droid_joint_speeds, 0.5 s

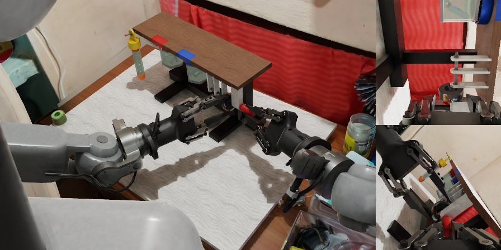R joints 47 -1 -113 123 15 10 16, 491 -184 159, 79 59 -16, 46 -40 79, 15. L joints 167 53 -100 -101 -163 -13 25, 515 -135 151, 54 -84 0, 0 0 100, 50. Camera -123 -199 736, 69 16 -70, 12 -99 -12

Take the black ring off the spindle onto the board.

[0.00, 0.00, 0.00, 0.00, 0.00, 0.00, 0.00, 1.00, 0.00, 0.04, -0.01, 0.04, -0.02, 0.01, 0.00, 0.46]
